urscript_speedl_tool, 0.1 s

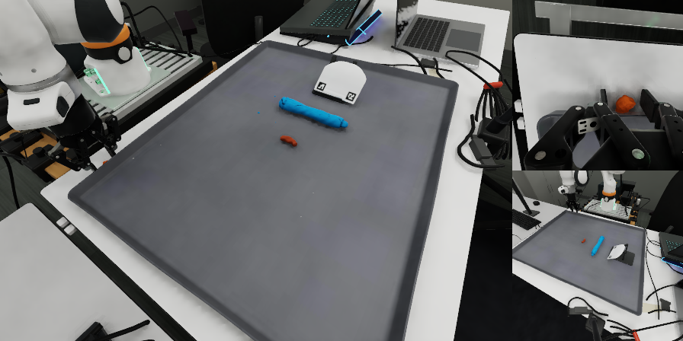R -349 404 362, -2 100 1, 53 0 85, 46. Camera 412, -3 77 63, 100 4 0

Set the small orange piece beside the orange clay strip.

speedl(in_tool([0.000, 0.000, 0.000, -0.02, -0.05, -0.01]), a=5)
rq_move(238)
